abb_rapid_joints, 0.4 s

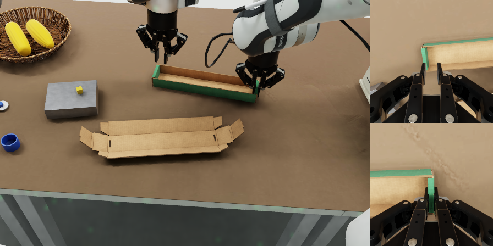R joints 19 11 -2 -128 -3 136 31, 507 -226 20, -1 -4 -100, -18 -98 4, 10. L joints -16 24 -23 -99 13 120 -25, 556 43 83, 2 2 -100, -26 -97 -3, 24. Camera -246 -17 721, 66 -1 -75, 3 -100 4
T_ROB_R: MoveAbsJ [18.9,11.0,-1.9,-128.0,-2.6,136.1,30.6], vmax, fine, tool0;
T_ROB_R: g_MoveTo 9.8;
T_ROB_L: MoveAbsJ [-15.7,24.1,-22.6,-99.2,12.6,119.7,-24.6], vmax, fine, tool0;
T_ROB_L: g_MoveTo 23.5;

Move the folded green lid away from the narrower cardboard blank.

T_ROB_R: MoveAbsJ [18.7,9.4,-2.0,-127.4,-2.4,133.8,29.7], vmax, fine, tool0;
T_ROB_R: g_MoveTo 0.0;
T_ROB_L: MoveAbsJ [-16.9,10.0,-24.8,-117.1,18.4,126.5,-20.1], vmax, fine, tool0;
T_ROB_L: g_MoveTo 23.8;
